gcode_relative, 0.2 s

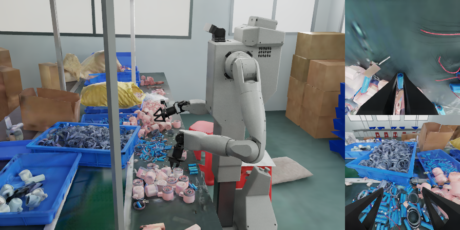R 453 -251 206, 93 0 -36, 0 -100 0, 89. L 373 157 15, 24 10 -97, -95 25 -21, 13. Camera 546 1735 947, -10 -93 -34, -99 11 0

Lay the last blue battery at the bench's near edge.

T2 G91 G1 X-0.6 Y-6.4 Z1.2 A0.0 B-0.3 C0.0 S4.4
